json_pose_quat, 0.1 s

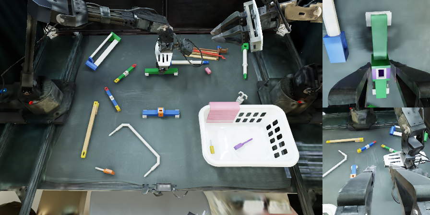R 45 -143 302, 7 94 -33, 100 -7 2, 17. L 155 13 37, 0 -1 -100, -100 -2 0, 24. Camera -399 -5 674, 50 2 -87, 1 -100 -2
{"right": {"position": [0.045, -0.143, 0.302], "rotation": [0.390, -0.593, -0.559, -0.429], "gripper": 0.017}, "left": {"position": [0.155, 0.013, 0.037], "rotation": [0.002, 0.713, -0.701, 0.002], "gripper": 0.024}}

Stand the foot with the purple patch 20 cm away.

{"right": {"rotation": [0.389, -0.594, -0.559, -0.429], "gripper": 0.016}, "left": {"position": [0.154, 0.013, 0.027], "rotation": [0.001, 0.711, -0.703, -0.003], "gripper": 0.000}}
